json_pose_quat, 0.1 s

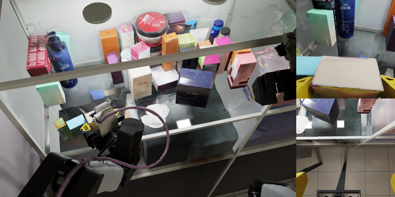R 194 -274 312, 48 -1 -88, -2 -100 0, 94. L 329 149 102, 89 35 -28, 36 -93 0, 70. Camera -101 97 820, 55 -12 -83, -22 -98 0
{"right": {"position": [0.194, -0.274, 0.312], "rotation": [0.002, 0.969, -0.008, 0.249], "gripper": 0.094}, "left": {"position": [0.329, 0.149, 0.102], "rotation": [0.112, -0.787, -0.148, -0.588], "gripper": 0.070}}

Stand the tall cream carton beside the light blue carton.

{"right": {"position": [0.194, -0.274, 0.313]}, "left": {"position": [0.330, 0.148, 0.103], "rotation": [0.111, -0.787, -0.148, -0.588], "gripper": 0.086}}
